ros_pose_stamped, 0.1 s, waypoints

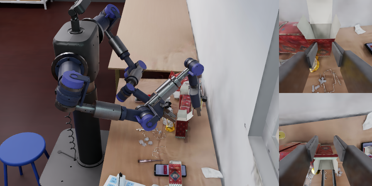R 626 -102 186, 25 -1 -97, -6 -100 0, 34. L 487 -102 129, 81 -4 -59, -5 -100 0, 32. Camera 448 -1558 1290, -9 82 -56, 99 11 0
right_pose: {position: {x: 0.6259, y: -0.1016, z: 0.1857}, orientation: {x: 0.992, y: -0.030, z: 0.125, w: 0.004}}
right_gripper: {position: 0.0340}
left_pose: {position: {x: 0.4873, y: -0.1023, z: 0.1292}, orientation: {x: 0.891, y: -0.021, z: 0.454, w: 0.010}}
left_gripper: {position: 0.0320}

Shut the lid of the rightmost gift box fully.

right_pose: {position: {x: 0.6104, y: -0.0982, z: 0.1807}, orientation: {x: 0.992, y: -0.023, z: 0.122, w: 0.004}}
right_gripper: {position: 0.0326}
left_pose: {position: {x: 0.4870, y: -0.1019, z: 0.1272}, orientation: {x: 0.892, y: -0.021, z: 0.452, w: 0.007}}
left_gripper: {position: 0.0313}
